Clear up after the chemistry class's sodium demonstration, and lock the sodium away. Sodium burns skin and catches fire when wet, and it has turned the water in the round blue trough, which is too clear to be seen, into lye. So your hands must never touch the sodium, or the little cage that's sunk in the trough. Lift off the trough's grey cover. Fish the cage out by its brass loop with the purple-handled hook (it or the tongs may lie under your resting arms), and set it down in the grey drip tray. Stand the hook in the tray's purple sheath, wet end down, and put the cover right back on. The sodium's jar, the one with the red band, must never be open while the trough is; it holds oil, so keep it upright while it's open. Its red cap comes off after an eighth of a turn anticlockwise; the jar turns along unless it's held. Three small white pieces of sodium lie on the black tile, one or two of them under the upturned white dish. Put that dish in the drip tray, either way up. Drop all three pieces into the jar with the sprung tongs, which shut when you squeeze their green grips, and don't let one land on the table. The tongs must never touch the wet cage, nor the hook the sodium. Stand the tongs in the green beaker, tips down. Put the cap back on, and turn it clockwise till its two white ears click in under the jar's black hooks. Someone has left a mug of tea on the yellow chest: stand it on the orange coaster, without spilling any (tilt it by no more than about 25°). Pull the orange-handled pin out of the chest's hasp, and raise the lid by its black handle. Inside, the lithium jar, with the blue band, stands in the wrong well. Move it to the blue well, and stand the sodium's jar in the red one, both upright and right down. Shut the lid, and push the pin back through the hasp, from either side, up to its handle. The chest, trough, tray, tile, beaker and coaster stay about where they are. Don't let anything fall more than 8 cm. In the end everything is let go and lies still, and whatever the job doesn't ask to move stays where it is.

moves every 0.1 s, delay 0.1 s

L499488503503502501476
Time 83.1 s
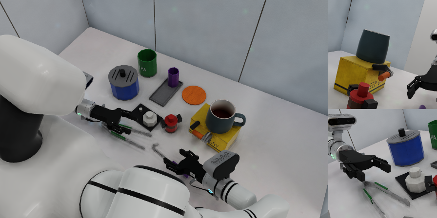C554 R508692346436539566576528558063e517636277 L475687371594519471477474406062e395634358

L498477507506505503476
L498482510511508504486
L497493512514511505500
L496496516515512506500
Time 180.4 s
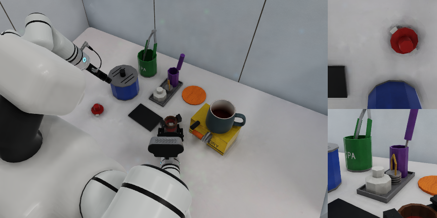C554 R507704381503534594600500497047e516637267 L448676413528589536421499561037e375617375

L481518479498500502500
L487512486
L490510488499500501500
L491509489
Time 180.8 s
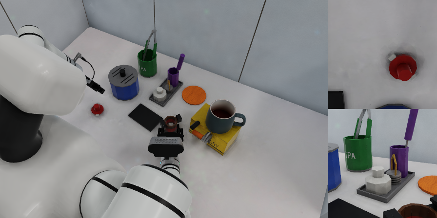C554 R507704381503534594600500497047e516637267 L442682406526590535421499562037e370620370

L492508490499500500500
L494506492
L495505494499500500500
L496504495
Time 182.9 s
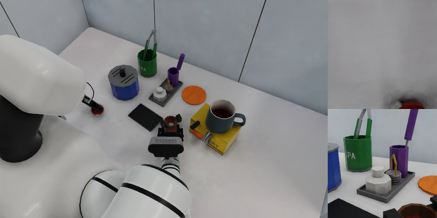C554 R507704381503534594600500497047e516637267 L438702401525591532422499562030e366625360

L500501499500500500478
L499501499500500500482
L499501499500500500482
L499501499499500500482
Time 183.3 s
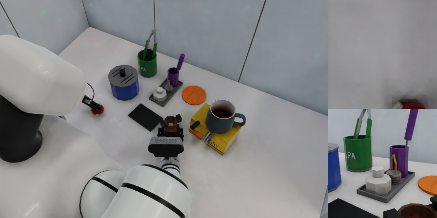C554 R507704381503534594600500497047e516637267 L438702401525591533422499563020e366625360

L499495499
L499489499
L500485500
L500485500
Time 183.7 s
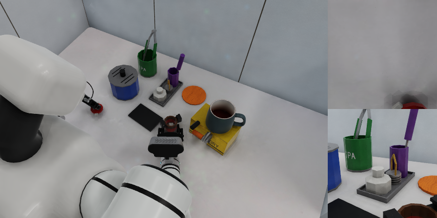C554 R507704381503534594600500497047e516637267 L438699401525591532422500563020e366625361

L500491501
L500497500
hold
hold
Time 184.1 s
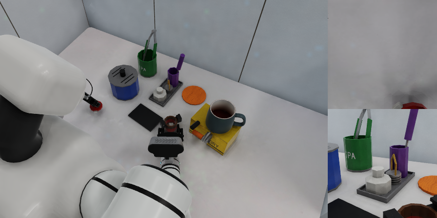C554 R507704381503534594600500497047e516637267 L438696401525591532422500563020e367624362

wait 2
L513494496500501500490
L526488491500502500490
L531487490500504498490
L529488490499504499490
L530487490499503500490
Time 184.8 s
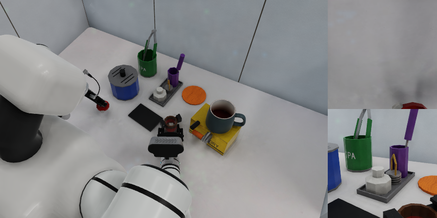C554 R507704381503534594600500497047e516637267 L446692398526591531424500565020e373625366

L536486489499504499490
L525491491499503499490
L524492491499502499490
L529492489499503500490
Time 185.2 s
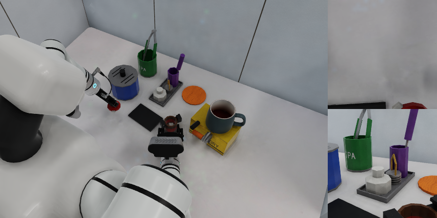C554 R507704381503534594600500497047e516637267 L457688395528592529427501568020e384625370

L537490487499504499490
L525493491499503499490
L525495490499503499490
L530496489499503500490
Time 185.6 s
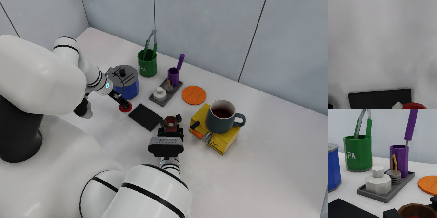C554 R507704381503534594600500497047e516637267 L468685391530592526429503571020e395625372

L537494486499504499490
L525496490
L525498490499502499490
L531499489499503499490
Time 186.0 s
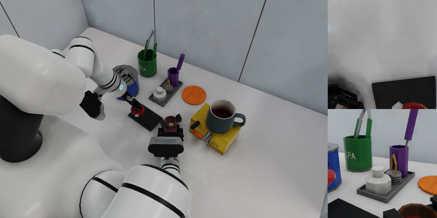C554 R507704381503534594600500497047e516637267 L480683387531592524432503573020e405623373

L538498486499504499490e529487504
L526498489499503499490e520486507
L526497491500503499490
L529500492500503500490
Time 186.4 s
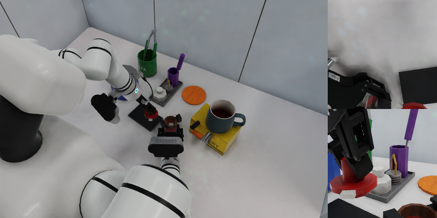C554 R507704381503534594600500497047e516637267 L491683383533592522435505576020e415619374

L533499487499504499490
L526500488499503499490e520486501
L520503491499503499490e514487503
L515504497
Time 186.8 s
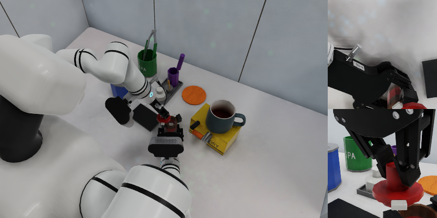C554 R507704381503534594600500497047e516637267 L502683379534592520438506578020e423615373

L511506498
L510506495499502500490
L508504495e505491504
L507503497e505489506
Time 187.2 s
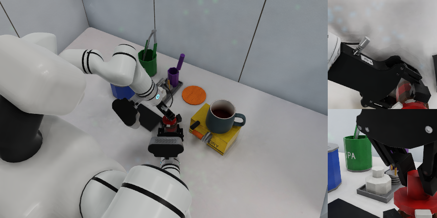C554 R507704381503534594600500497047e516637267 L506686378534592518439507579020e426613372

L507501500500501499490
L506503500
L506504498
L505502497e504492503
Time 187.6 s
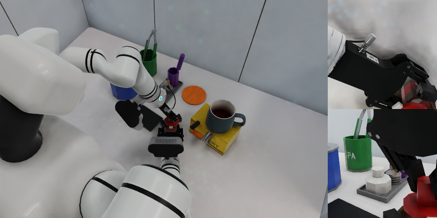C554 R507704381503534594600500497047e516637267 L509687378535592518440507579020e428611373

L503501498e502492505
L502498502
hold
hold
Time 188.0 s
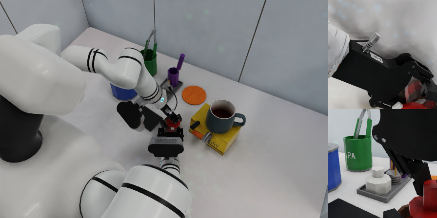C554 R507704381503534594600500497047e516637267 L510687377535592518440508580020e429609374

hold
L500505501500501499490
L499510502
L497509505
L497504507
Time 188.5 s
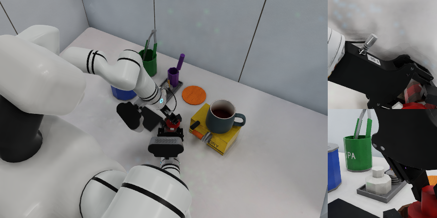C554 R507704381503534594600500497047e516637267 L509689378536592517441508580020e428610374

L497502508e498493507
L497502510e497491508
L497500510
L497501508
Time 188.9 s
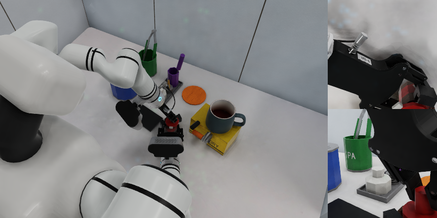C554 R507704381503534594600500497047e516637267 L508690381536592517441508580020e427608376

L498501505
L498501504501500500490
L499503502503500501490
L501504500505500502490e509494498
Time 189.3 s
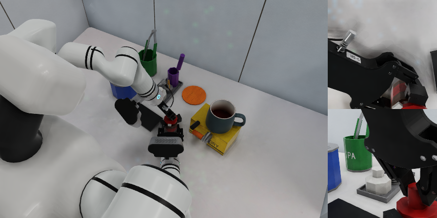C554 R507704381503534594600500497047e516637267 L507691383536591518441507580020e426608376

L501504499506500502490e511493496
L502503498505501502490
L501502499503501501490
hold
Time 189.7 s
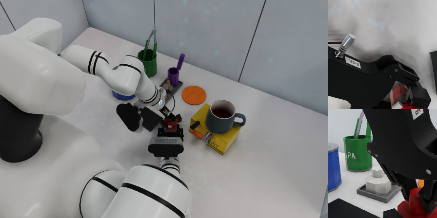C554 R507704381503534594600500497047e516637267 L508692382533591524441500581020e429606375

hold
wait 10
L500502499500506500490
L501502499500512500490
L500502500500515500490
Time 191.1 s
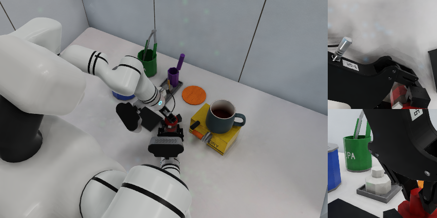C554 R507704381503534594600500497047e516637267 L508692382535591523446499584020e429606376

L500501500500516500490
L500501500499517500490
L500502500499517500490
L499502500499516500490
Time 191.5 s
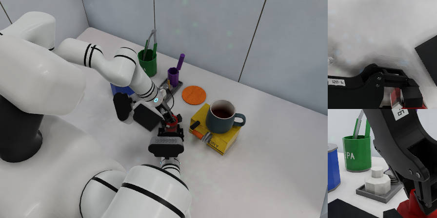C554 R507704381503534594600500497047e516637267 L508692381539591513470499595020e425605379

L499502500499516500490
L499502500499516500490
L499502500499516500490
L499502499499516500490
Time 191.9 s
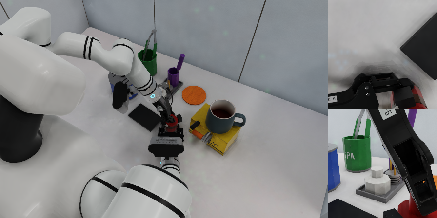C554 R507704381503534594600500497047e516637267 L508692381541591502497499600020e423603381

L499502499499516500490
L499502500500516500490
L499502499500516500490
L499502499500516501490
